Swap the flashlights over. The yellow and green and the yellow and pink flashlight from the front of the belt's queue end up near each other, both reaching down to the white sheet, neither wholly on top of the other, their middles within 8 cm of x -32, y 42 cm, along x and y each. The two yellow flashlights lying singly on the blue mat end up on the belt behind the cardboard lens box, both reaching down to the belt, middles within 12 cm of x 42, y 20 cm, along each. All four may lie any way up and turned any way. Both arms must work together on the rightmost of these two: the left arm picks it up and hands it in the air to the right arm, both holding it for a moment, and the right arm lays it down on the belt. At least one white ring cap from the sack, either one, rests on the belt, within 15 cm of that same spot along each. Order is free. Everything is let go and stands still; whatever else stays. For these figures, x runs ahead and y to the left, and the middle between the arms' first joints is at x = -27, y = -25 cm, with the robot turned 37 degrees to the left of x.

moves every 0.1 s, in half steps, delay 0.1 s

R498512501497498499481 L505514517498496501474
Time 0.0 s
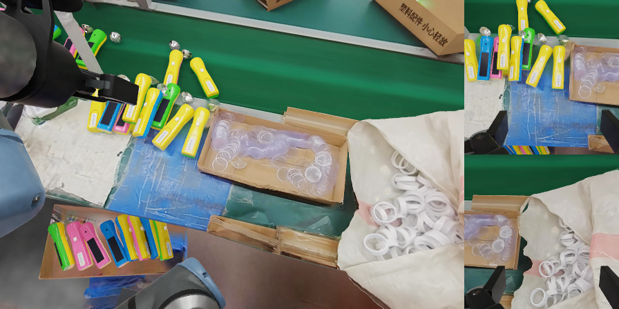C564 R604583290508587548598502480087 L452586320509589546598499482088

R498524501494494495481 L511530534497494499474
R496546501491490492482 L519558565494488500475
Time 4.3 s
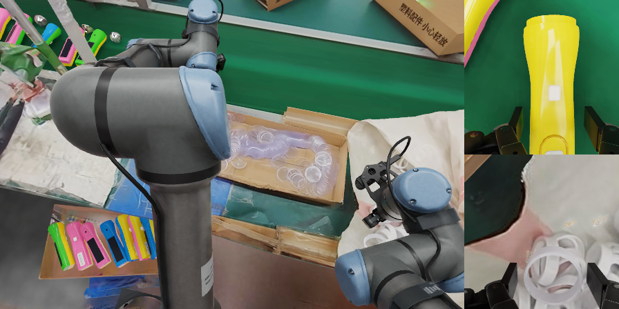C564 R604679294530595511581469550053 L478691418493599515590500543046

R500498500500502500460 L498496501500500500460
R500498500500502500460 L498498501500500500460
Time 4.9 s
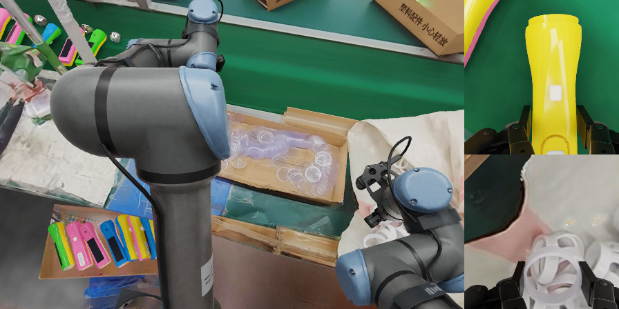C564 R604679294530595510581469550053 L478691418493599515590500543046

hold
R496478499 L500476500
R493454498 L500454500
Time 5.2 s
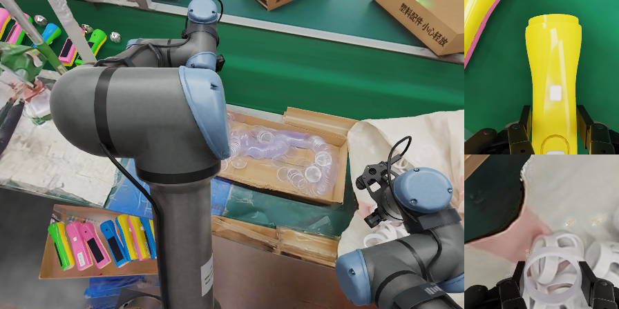C564 R604679294530595510581469550053 L478691418493599515590500543046

R485410499 L500412500
R482386497 L501388502
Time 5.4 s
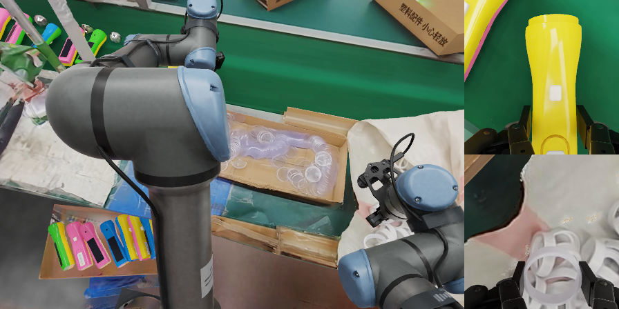C564 R603672293530595510581469550053 L478685418493599515590500543046

R481384540499498504490 L495364497
R484402581498496507490 L489358493
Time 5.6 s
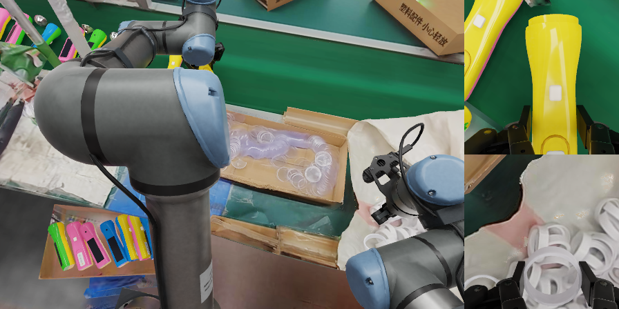C564 R601660294530595510581469550053 L478673418493599515590500543046

R490444627495494510490 L459378465500504500490
R494474640495492510490 L431400442500508500490
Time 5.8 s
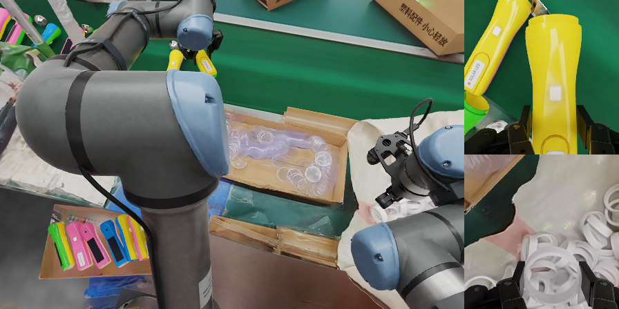C564 R600653305526596510581472552053 L475660417493599515591500542046

R500500651493492511490 L404448415500510500490
R498502652495490510490 L396474409500510500490
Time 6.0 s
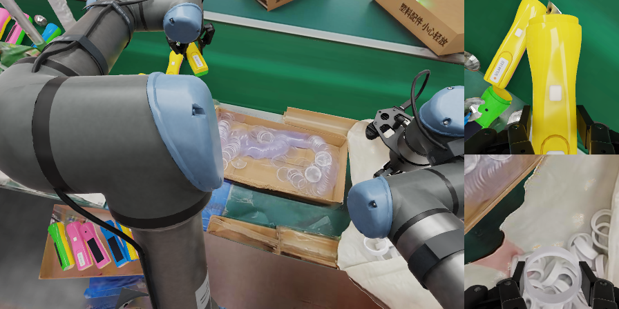C564 R600653319523597509580476554053 L467653409493599515592500539046

R498502652495492510490 L390498405502510499490
R497504650495492510490 L390498405502510499490
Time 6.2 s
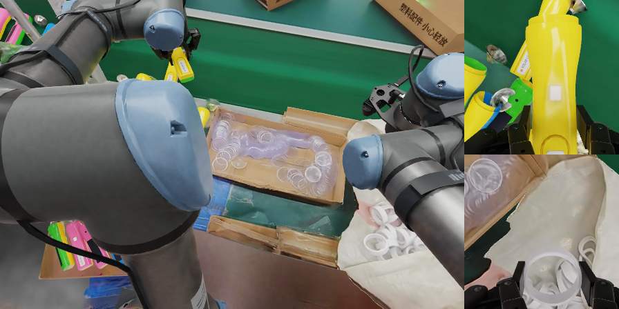C564 R599653333519598508579480557053 L457653400494599516593500536046

R500502651493492511490 L390500405500510500490
R500504651493490511490 L390498405500510500490
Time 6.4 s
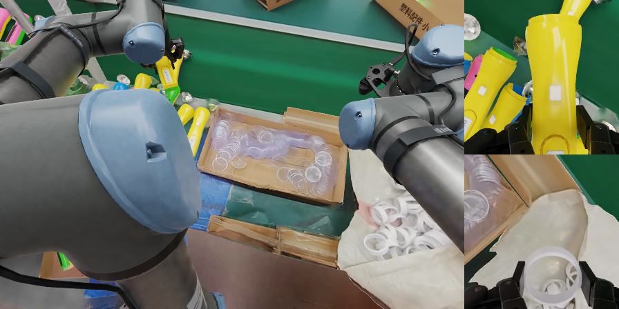C564 R599653347516598507579483559053 L447653392494599516594500534046

R500502651493490511490 L390498405500510500490
R498504652495492512490 L389500403500510500490
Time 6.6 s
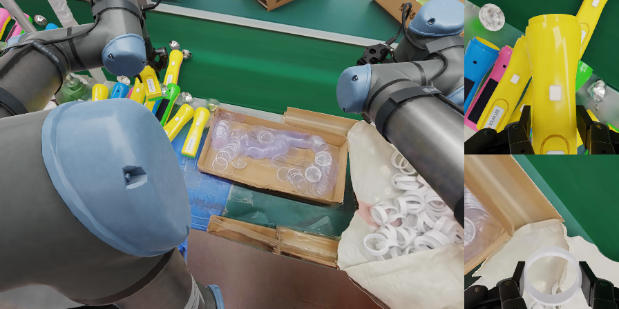C564 R599653361512599505577487562053 L436653383495599516595500530046

R500504651495492512490 L390500405500510500490
R500504651495492510490 L390500405500510500490
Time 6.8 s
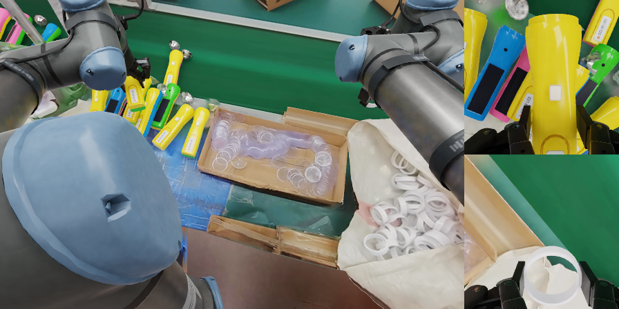C564 R599653375508600504576491564053 L426653374495599516596500527046

R501514647493492511490 L390500405502510499490
R499524641493492511490 L389500403500512500490
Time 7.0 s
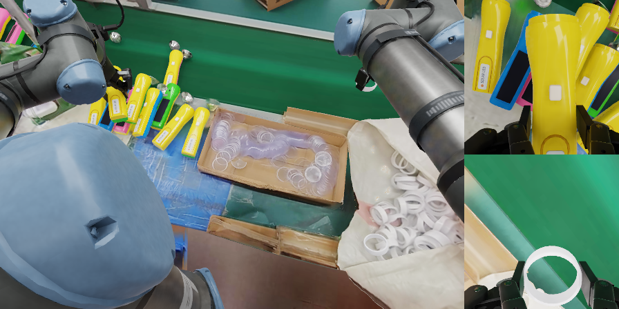C564 R599653389505600503575494566053 L416653366496599516597500524046

R500554618495494510490 L389500403500512500490
R499576597495494506490 L392500404500510500490
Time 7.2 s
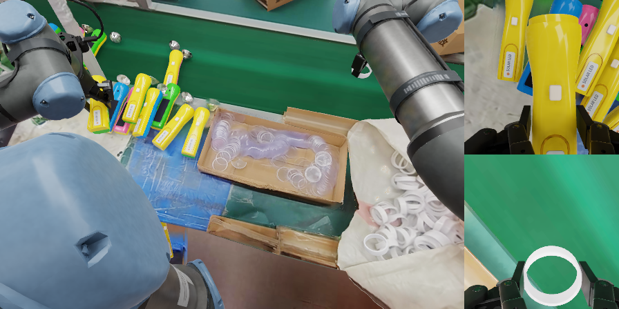C564 R598656401502600501573498568053 L406653357497599517598500520046

R501602556 L394506406500510500490
R501608531 L395508407500510500490
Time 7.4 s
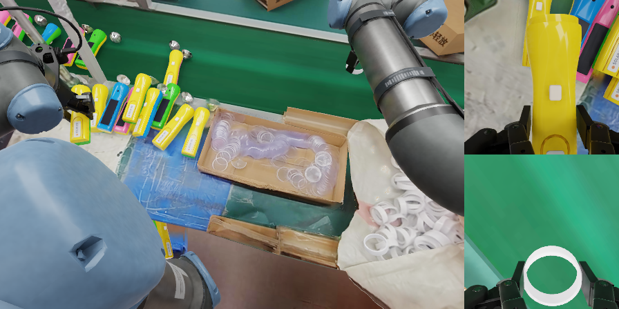C564 R598665408501600500572500569053 L396653348497599517598500518046

R502614506 L404528415500510500490
R503614501 L412546423500508500490
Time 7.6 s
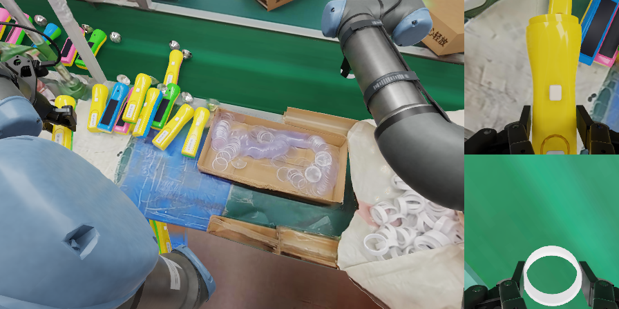C564 R598674409501600500572500569053 L386654340498599517599500514046

R501598497 L441576447
R502582499 L464594467
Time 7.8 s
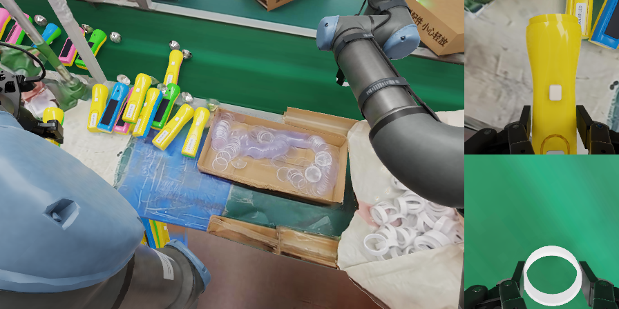C564 R598684409501600500572500569053 L379660334498599517599500512046

R501560497 L490606488
R501550497 L496606495
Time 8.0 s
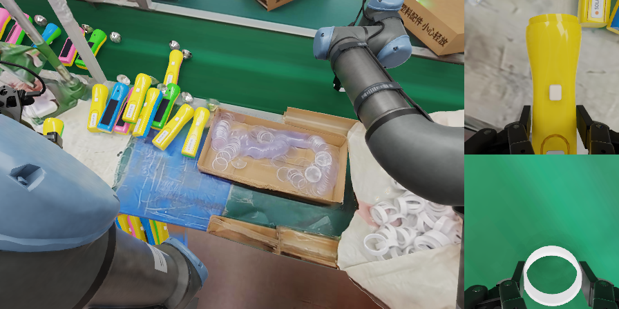C564 R598690409501600500572500569053 L378670333498599517599500512046

R501528497 L502590499
R500516500 L502574499
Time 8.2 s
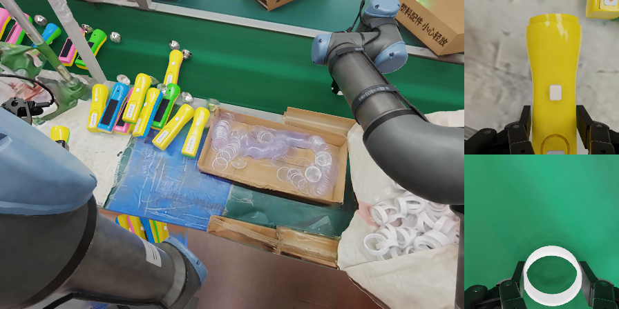C564 R598692409501600500572500569053 L378679333498599517599500512046

R500506500 L502552499
R502504499 L502544499
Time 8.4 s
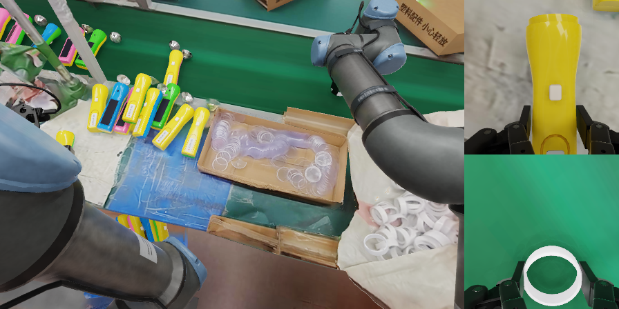C564 R598693409501600500572500569053 L378684333498599517599500512046

L502524499
L502512499
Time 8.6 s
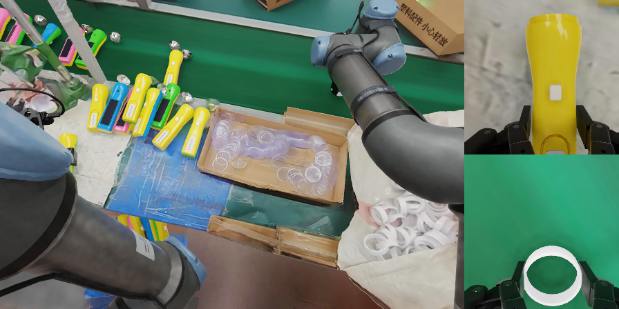C564 R598693409501600500572500569053 L378686333498599517599500512046

hold
hold
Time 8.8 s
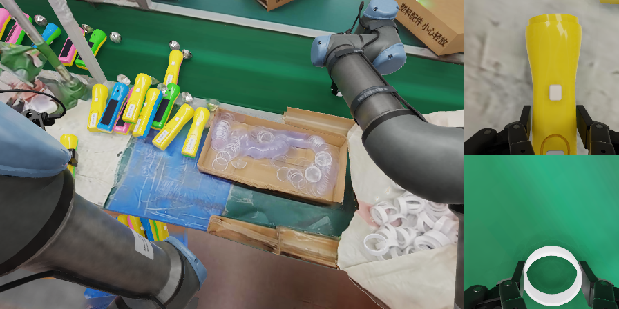C564 R599693409501600499572500569053 L378687333498599517599500512046

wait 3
R500500500501500502514 L502500499500502500514
R500498500501500502511 L502498499500502500512
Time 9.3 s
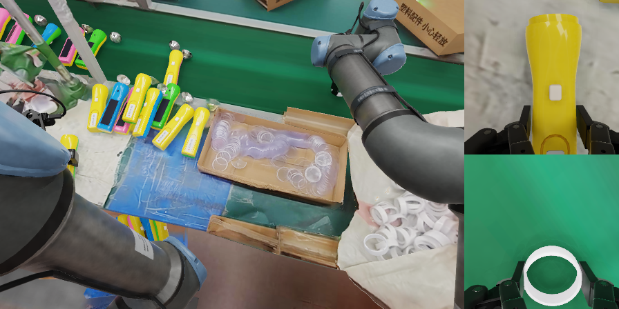C564 R599693409500600499572500569053 L378687333498599517599500512046

R498498501501500502511 L500498500500500500512
R498496501500500500507 L499496498500500500507
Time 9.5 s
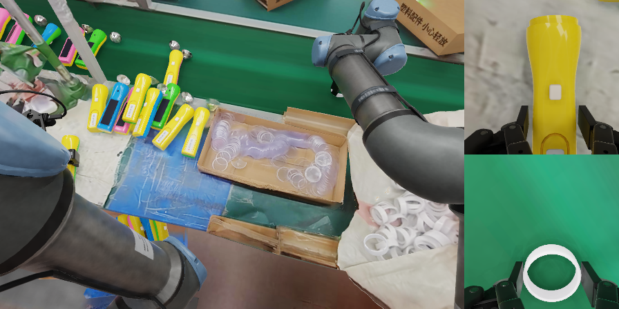C564 R599693409500600500572500569064 L378687332498599517599500512058

R500474500 L500476500
R500454500 L500456500
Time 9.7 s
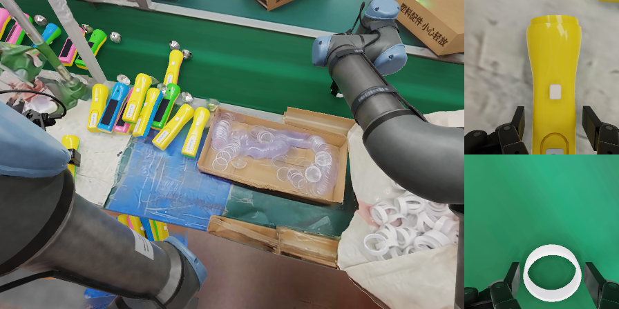C564 R599693408500600499572501569064 L378686332498599517599500512058

R510418493 L498422501
R520396485 L498402501
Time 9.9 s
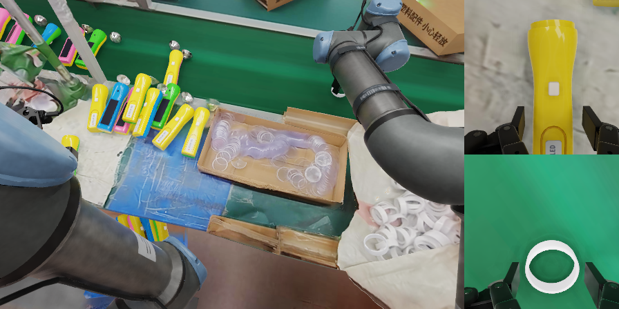C564 R599687408500600499572501569064 L378680332498599517599500512058

R537372471 L514382506501504502500
R543362465 L533378511500510500500
